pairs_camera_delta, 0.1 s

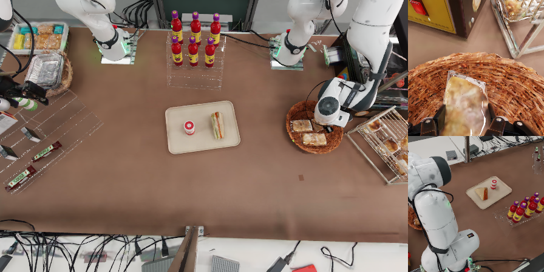R 631 -70 1085, 46 13 88, 31 90 -30, 59. Camera 1042, 1 -32 -95

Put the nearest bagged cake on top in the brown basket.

position x=+1 y=+0 z=-2 rotation rx=-0.3 ry=+0.2 rz=+0.0 grip=-39
